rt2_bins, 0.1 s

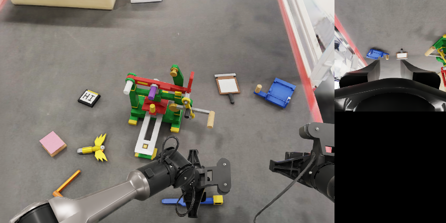R 278 -312 231, 61 -1 -79, 3 100 1, 34. L 265 -110 68, 12 -34 -93, 99 -5 15, 36. Camera 22 -23 795, 56 0 -83, 1 -100 0

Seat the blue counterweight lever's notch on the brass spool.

0 128 128 128 128 128 128 154 126 127 128 129 131 131 150
